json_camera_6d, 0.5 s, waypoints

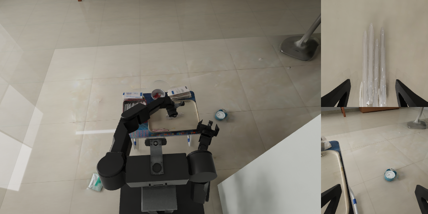R 349 117 1335, 35 -61 71, 93 30 -20, 99. L 104 47 1435, 32 45 84, 21 83 -52, 60. Camera 1294, -2 -52 -85
{"right": {"position": [0.349, 0.117, 1.335], "rotation": [0.088, -0.736, -0.671, 0.932, 0.299, -0.204], "gripper": 0.099}, "left": {"position": [0.104, 0.047, 1.435], "rotation": [0.925, -0.341, -0.169, 0.209, 0.826, -0.523], "gripper": 0.060}}

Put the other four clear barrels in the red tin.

{"right": {"position": [0.349, 0.118, 1.335], "rotation": [0.088, -0.736, -0.671, 0.932, 0.299, -0.205], "gripper": 0.099}, "left": {"position": [0.102, 0.064, 1.463], "rotation": [0.926, -0.339, -0.169, 0.208, 0.828, -0.520], "gripper": 0.061}}
